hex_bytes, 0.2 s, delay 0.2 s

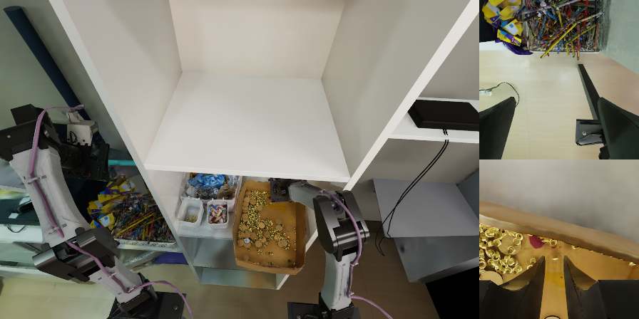R 173 867 515, -4 84 53, 100 0 8, 19. L -423 548 395, 0 86 51, 100 3 -6, 87. Camera 899, 1 77 64, 100 -2 0

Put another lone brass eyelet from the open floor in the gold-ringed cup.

7BC8028298017BF7F3C77800800800800800800000
